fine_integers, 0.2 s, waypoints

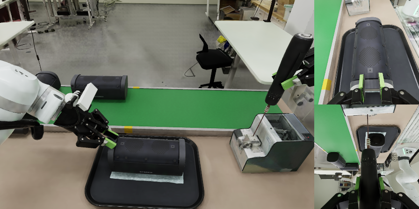R 395 -321 309, 1 77 -64, -100 0 -1, 37. L 367 125 115, -6 -77 -63, -100 7 0, 30. Camera -51 -4 576, 79 -1 -62, 0 -100 1
39463,-32078,30892,-16963,16964,7876,3728,36728,12517,11499,16209,-17413,7716,2972

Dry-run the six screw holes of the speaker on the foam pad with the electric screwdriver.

39385,-32108,30556,-16941,17002,7951,0,36725,12614,10800,16231,-17504,7623,3022
